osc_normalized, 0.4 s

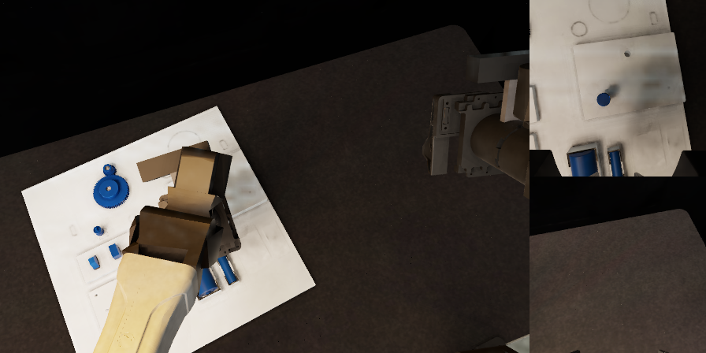R 298 -338 199, 66 -19 -72, -29 -96 0, 73. L 330 16 98, 36 -12 -92, -10 -99 9, 33. Camera 162 16 756, 34 -16 -93, -40 -92 1

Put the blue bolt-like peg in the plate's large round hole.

[0.000, 0.000, 0.000, 0.000, 0.000, 0.000, -0.98, 0.170, 0.043, -0.001, 0.047, -0.156, -0.345, 0.16]
